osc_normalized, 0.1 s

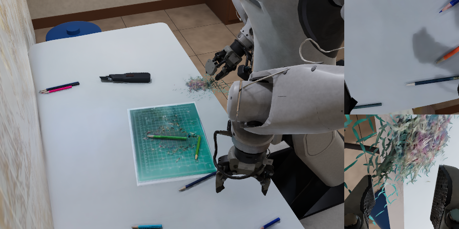R 44 -269 27, 70 -4 -72, 72 -4 70, 49. L 249 271 135, 0 0 -100, -85 53 0, 90. Camera 585 687 814, -28 -69 -67, -93 37 0

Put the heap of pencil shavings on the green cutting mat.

[0.043, -0.004, -0.045, 0.000, 0.000, 0.000, 0.17, 0.000, 0.000, 0.000, 0.000, 0.000, 0.000, -0.50]
